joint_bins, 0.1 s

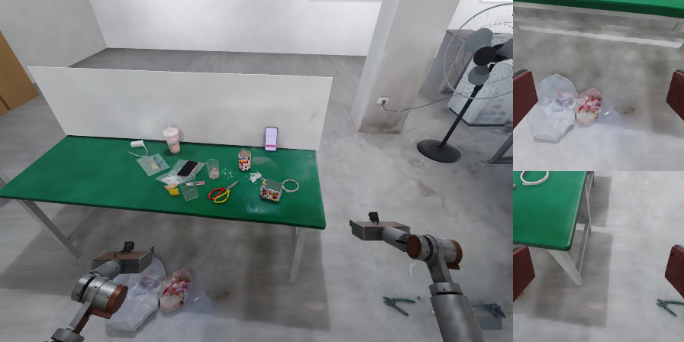R joints 111 -77 -87 -78 18 52 -8, 627 -407 188, 75 3 -66, 2 -100 -2, 84. L joints -79 -89 102 -101 16 44 -20, 543 433 132, 74 2 -67, 3 -100 0, 84. Torso joints 168. Base. Camera 59 -2 950, 75 0 -66, 0 -100 0

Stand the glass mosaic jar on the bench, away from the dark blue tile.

128 128 128 128 128 128 128 255 128 128 128 128 128 128 128 255 128 132 128 128
